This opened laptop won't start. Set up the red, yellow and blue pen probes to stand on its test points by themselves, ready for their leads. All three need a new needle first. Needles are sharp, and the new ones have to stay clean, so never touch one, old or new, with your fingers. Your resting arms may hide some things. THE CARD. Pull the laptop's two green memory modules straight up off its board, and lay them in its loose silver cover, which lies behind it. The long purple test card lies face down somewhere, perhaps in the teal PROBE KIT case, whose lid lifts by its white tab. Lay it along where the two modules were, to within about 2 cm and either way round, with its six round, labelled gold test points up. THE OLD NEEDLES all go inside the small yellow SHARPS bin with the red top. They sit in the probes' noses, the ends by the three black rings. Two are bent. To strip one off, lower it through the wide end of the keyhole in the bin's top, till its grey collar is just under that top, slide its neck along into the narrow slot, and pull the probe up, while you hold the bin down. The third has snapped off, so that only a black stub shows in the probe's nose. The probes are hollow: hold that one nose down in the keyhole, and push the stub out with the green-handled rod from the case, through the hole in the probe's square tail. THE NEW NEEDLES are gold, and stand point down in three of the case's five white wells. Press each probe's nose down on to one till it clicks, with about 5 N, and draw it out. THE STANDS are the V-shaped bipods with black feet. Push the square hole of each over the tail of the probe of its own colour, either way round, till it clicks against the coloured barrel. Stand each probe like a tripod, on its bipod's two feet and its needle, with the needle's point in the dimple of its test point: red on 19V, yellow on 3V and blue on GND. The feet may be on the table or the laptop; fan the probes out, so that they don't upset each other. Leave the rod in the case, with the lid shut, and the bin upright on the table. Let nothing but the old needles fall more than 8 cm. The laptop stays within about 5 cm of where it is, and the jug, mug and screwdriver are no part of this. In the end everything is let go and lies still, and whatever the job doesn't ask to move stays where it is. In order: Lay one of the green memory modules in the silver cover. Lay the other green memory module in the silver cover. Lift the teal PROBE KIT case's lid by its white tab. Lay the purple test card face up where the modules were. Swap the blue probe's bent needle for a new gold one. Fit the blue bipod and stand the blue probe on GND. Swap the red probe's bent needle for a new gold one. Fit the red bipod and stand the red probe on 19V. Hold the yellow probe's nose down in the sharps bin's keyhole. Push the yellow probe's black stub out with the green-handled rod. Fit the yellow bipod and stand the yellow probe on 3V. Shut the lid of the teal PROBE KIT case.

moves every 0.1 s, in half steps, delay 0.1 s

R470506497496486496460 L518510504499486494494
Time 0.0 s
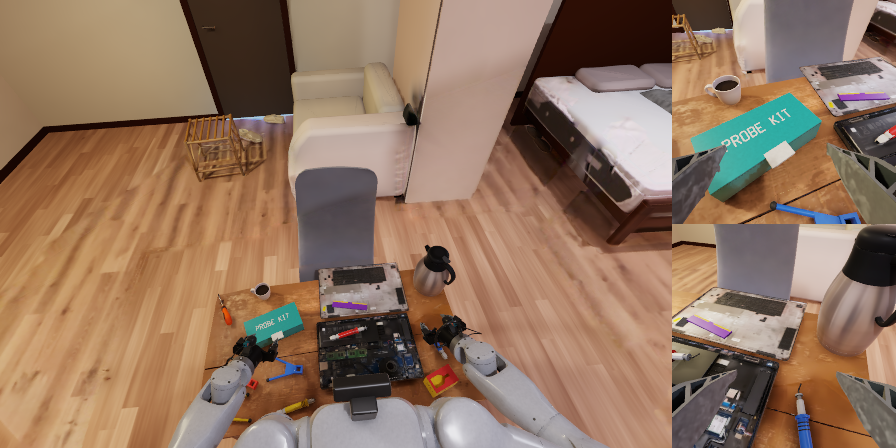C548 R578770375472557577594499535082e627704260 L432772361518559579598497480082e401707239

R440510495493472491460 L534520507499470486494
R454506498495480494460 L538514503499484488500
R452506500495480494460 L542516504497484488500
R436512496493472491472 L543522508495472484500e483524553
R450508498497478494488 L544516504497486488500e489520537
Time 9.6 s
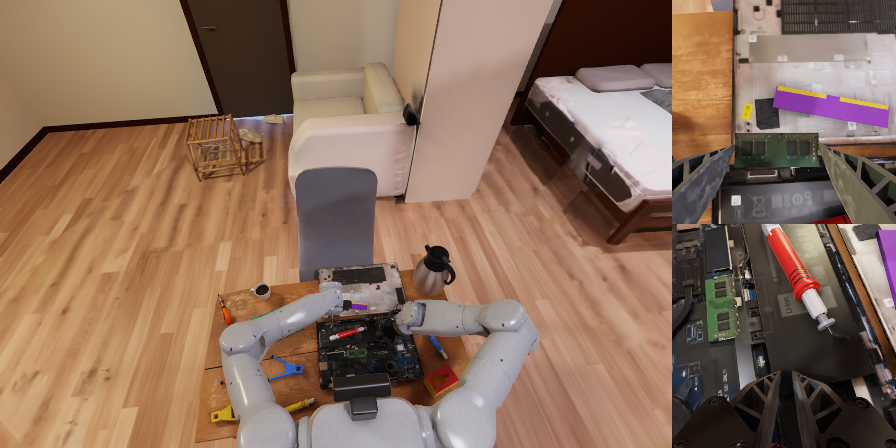C548 R530807372450586507513499599009e607696336 L490797399498595531600500505069e430717333

R507510493 L498512548
R507510493 L501518558
R507508493 L496522566
R507508493 L500514546500502500490
R507510493 L501520532e536516505
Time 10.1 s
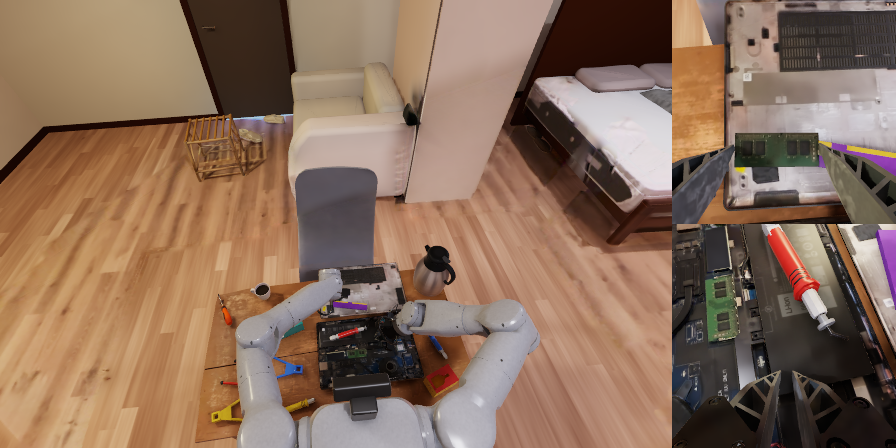C548 R530807372450586507513499599009e607696336 L489801413499595531600500504069e440718337

R507510493 L499528530e538518503
R507508493 L504532520
R507508493 L502524518
R507510493 L503520514
R507510493 L501518510
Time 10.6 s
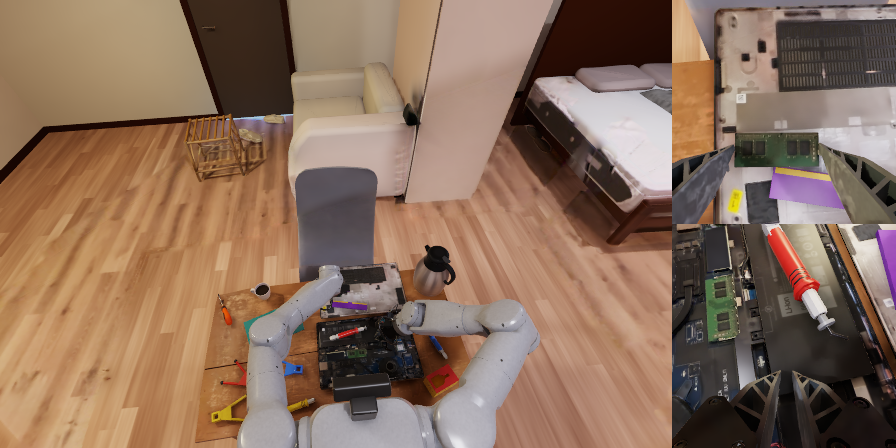C548 R530807372450586507513499599009e607696336 L489806420499595531600500503069e448720338

R507508493 L501514508
R507508493 L502510504
R507508493 L502510500
R507510493 L502512498
R507510493 L502514496
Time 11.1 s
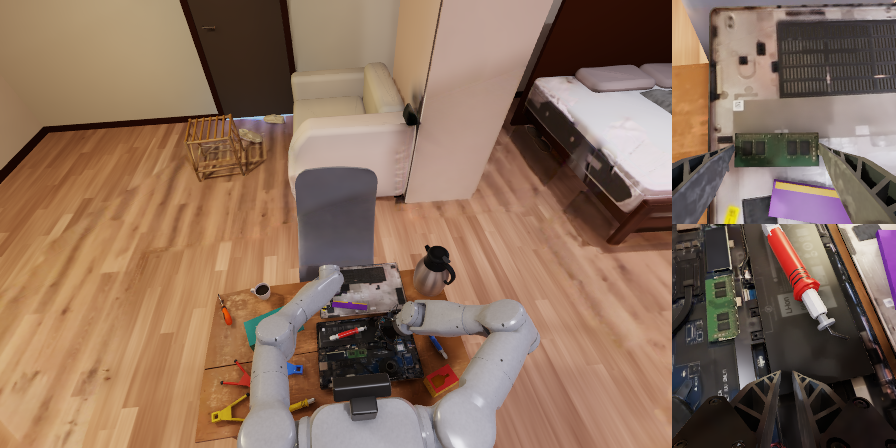C548 R530807372450586507513499599009e607696336 L489809422499595531600500504069e452721339

R507508493 L502514496
R507508493 L504510498
R507510493 L502506498500502500514
R507510493 L504502498500502500508
R507508493 L502502498500500500506
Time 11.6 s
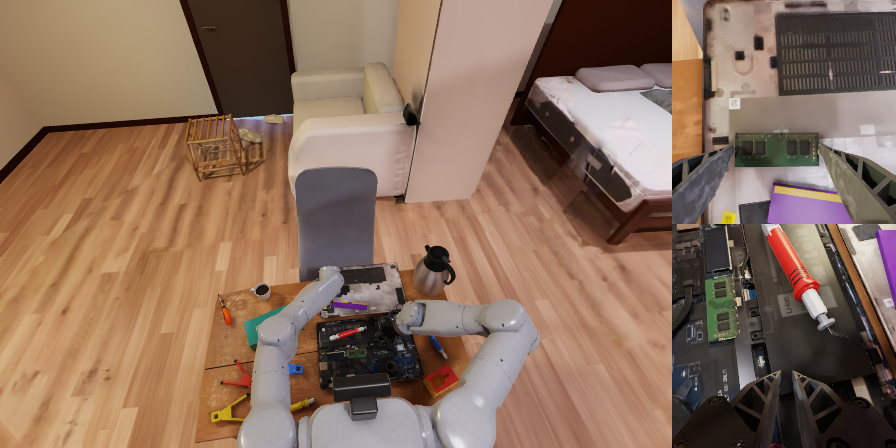C548 R530807372450586507513499599009e607696336 L489811422499595531600500503074e453722339

R507508493
R507510493
R507508493
R507508493
R507508493
R507508493
R507510493
R507510493
R507508493
R507508493
R507508493
R507508493
R507508493
R507510493
R507510493
R507508493
R507508493 L500480500
R507508493 L500460498
R507508493 L506446472
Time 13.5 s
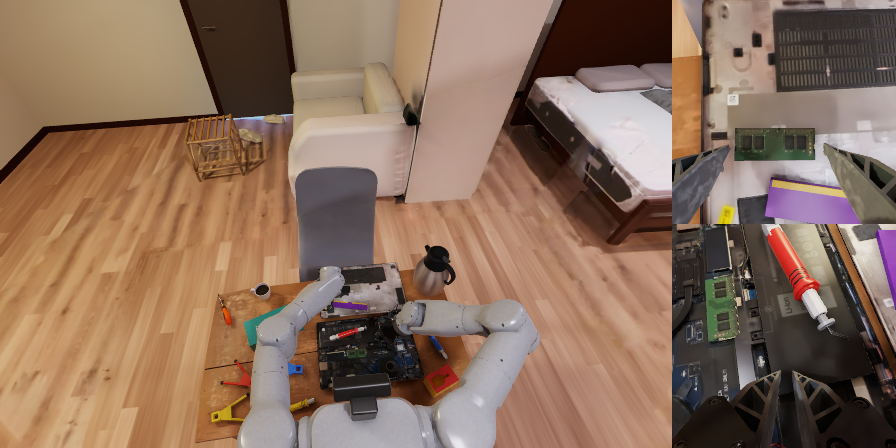C548 R530807372450586507513499599009e607696336 L490809421499595530600500503077e451722338

R507510493 L513444443
R507508493 L518462431
R507508493 L516478433
R507510493 L514488433500498500500
R507508493 L516490433e470522477
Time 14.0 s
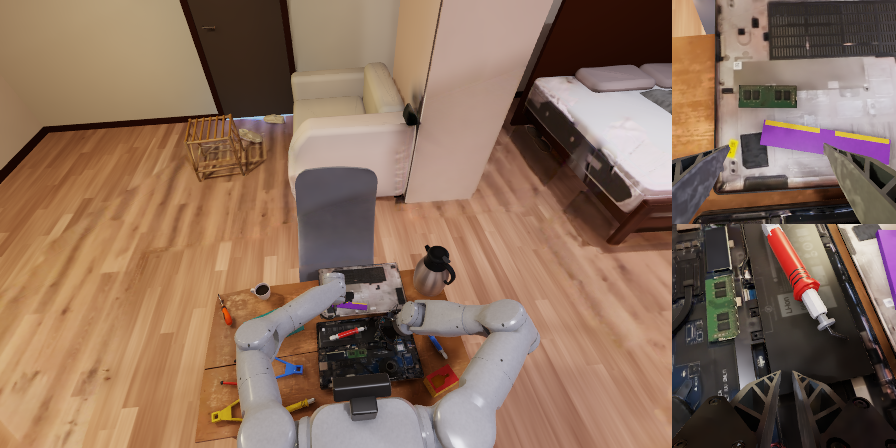C548 R530807372450586507513499599009e607696336 L493800407498595531600500504077e438720335

R507508493 L518490431e474522478
R507508493 L518492433
R507508493 L518490435
R507510493 L518490433500498500500
R507510493 L518492433
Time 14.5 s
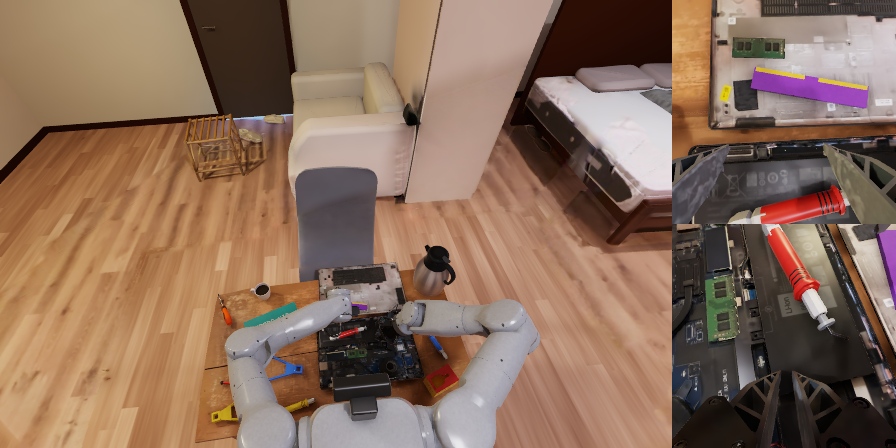C548 R530807372450586507513499599009e607696336 L498797390498595531600500505077e432724331

R507508493 L520496431
R507508493 L520498431e492492499
R507508493 L522500434498500500500e495486506
R507508493 L521502440500498502500
R507508493 L525506440
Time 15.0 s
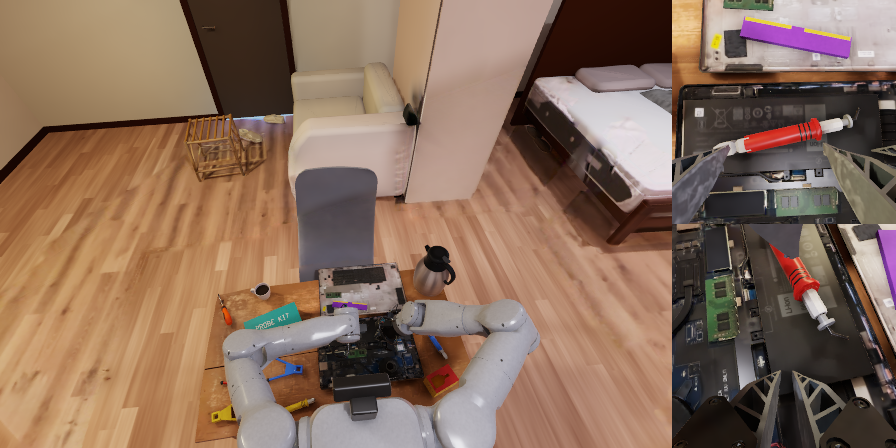C548 R530807372450586507513499599009e607696336 L503796372497595530600500508077e430724330

R507508493 L529508442
R507508493 L519508462e511482515
R507508493 L516514475500500500500e514474519
R507508493 L511516489
R507508493 L513518487500500500500
